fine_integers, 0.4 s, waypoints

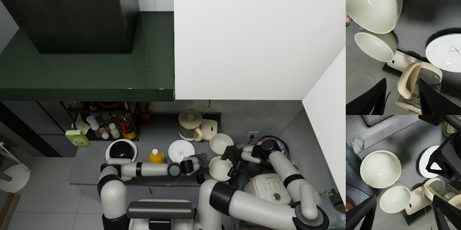R 279 -287 328, 11 34 -94, 40 85 35, 69. L 341 -170 207, 50 -30 -81, -3 93 -36, 39. Camera -108 -43 1290, 56 2 -83, 1 -100 -2
27915,-28722,32801,6520,29857,5560,6854,34124,-17028,20658,-1662,25823,-4675,3948

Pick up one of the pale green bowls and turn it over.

27912,-28712,32781,6531,29854,5556,6934,30831,-21694,16323,-138,25043,-4032,3974
